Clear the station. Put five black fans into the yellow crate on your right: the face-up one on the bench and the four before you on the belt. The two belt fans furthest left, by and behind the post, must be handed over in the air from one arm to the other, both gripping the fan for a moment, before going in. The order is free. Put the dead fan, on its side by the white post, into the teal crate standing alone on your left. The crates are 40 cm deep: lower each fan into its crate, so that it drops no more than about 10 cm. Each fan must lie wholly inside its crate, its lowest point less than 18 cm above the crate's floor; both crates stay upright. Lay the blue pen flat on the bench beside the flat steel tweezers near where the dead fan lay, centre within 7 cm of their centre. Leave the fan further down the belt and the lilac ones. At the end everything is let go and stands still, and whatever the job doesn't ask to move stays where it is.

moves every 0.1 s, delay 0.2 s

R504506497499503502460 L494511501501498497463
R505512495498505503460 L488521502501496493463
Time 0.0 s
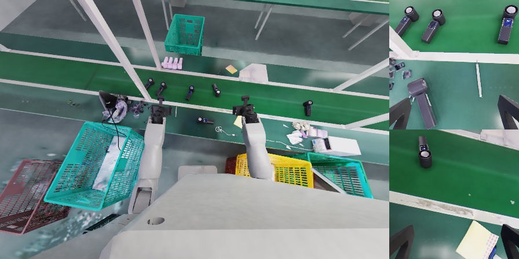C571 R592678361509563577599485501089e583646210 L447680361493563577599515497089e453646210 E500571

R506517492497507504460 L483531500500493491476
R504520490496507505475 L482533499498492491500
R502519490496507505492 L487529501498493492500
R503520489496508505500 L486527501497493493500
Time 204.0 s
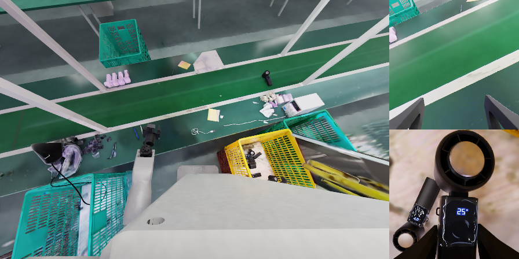C571 R671773216522596516558500418040e597638172 L428683322498538592596527492062e444640166 E500571

R499524506
R501522507
R503513507501500500527
R504505508500501500527
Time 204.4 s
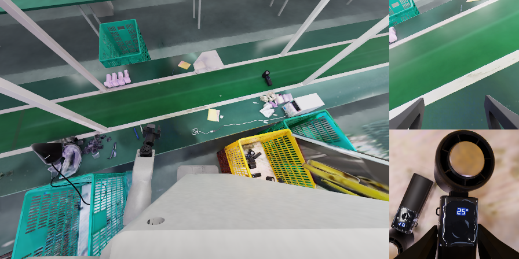C571 R670783213522597514557499418040e600641183 L428683322498538592596527492062e444640166 E500571

R503500507501500500525
R500501501500500500506
R498502499
R497503498
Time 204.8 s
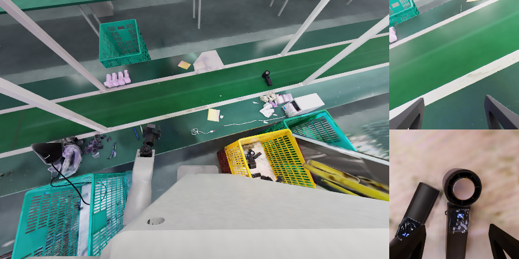C571 R672784218522596515558500418064e602642189 L428683322498538592596527492062e444640166 E500571

R498503499
R499489501
R500476501500500499500
R500463498501500497500
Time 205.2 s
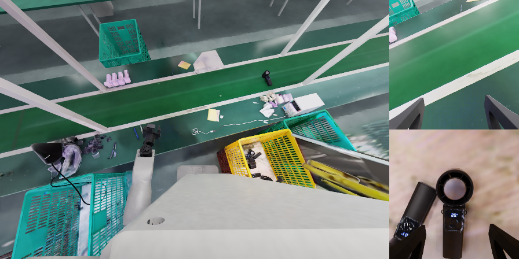C571 R672784217522596515558500418064e602641186 L428683322498538592596527492062e444640166 E500571

R497474491
R494469491500500499500
R496456493499500498500
R497441503502500496500
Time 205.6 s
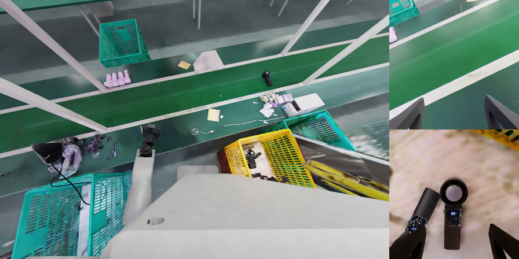C571 R674771217525596515558498418064e597638171 L428683322498538592596527492062e444640166 E500571

R500440497501500495500e475485457
R498442495500500496500e475486463
R494444496500500497500
R494444498500500497500
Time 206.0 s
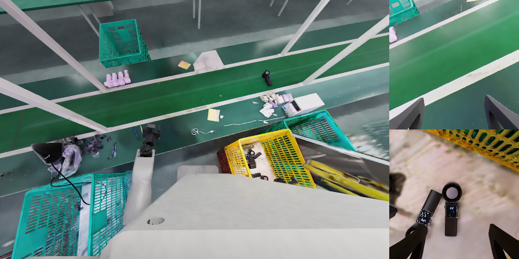C571 R675748218531594517557496418064e590632155 L428683322498538592596527492062e444640166 E500571

R497442499501500497500
R500441498501500496500
R499441498501500496500
R497442498500500497500
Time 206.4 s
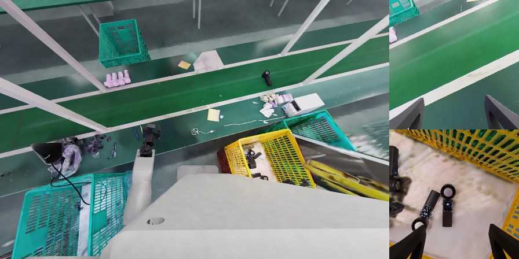C571 R675725217535592516557493418064e583626144 L428683322498538592596527492062e444640166 E500571

R497442499500500497500
R499442500500500496500
R498466500
R497491499
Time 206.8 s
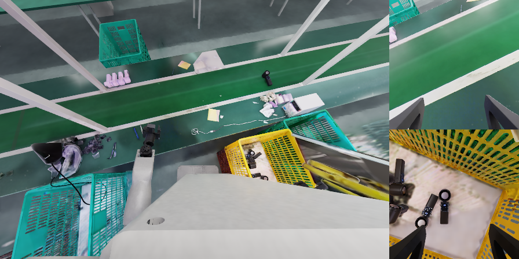C571 R675701217540590516557489418064e578621137 L428683322498538592596527492062e444640166 E500571

R496505498
R497505499
R498503500
R498502500
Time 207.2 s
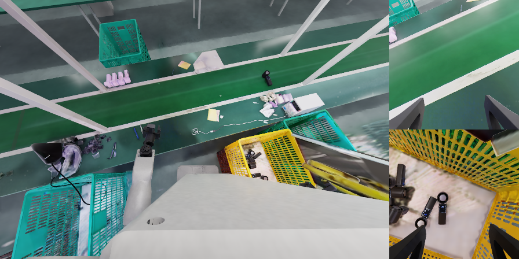C571 R675694217542589516557488418064e577619135 L428683322498538592596527492062e444640166 E500571

R498502500
R499502500
R500502500
hold
hold
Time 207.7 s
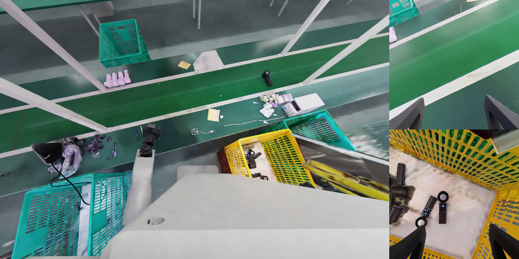C571 R675694217542589516556488418064e576620135 L428683322498538592596527492062e444640166 E500571

hold
hold
hold
hold
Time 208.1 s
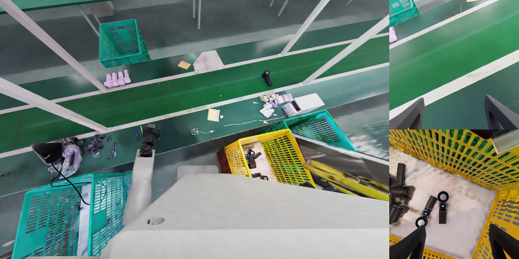C571 R675694217542589516556489418064e576620135 L428683322498538592596527492062e444640166 E500571

hold
hold
hold
hold
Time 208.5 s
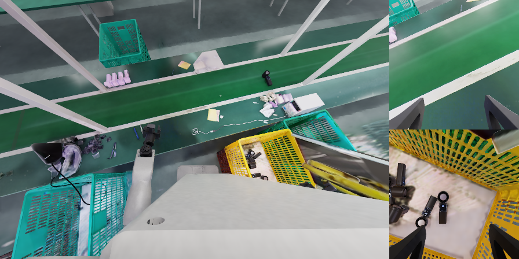C571 R675694217542589516556489418064e576620135 L428683322498538592596527492062e444640166 E500571

hold
hold
hold
hold
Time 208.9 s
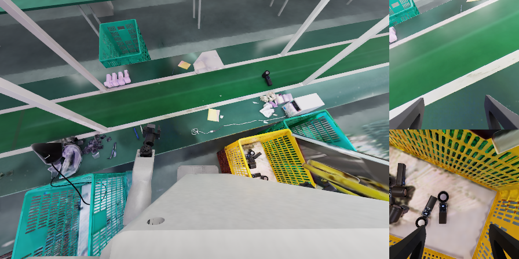C571 R675694217542589516556489418064e576620135 L428683322498538592596527492062e444640166 E500571

done
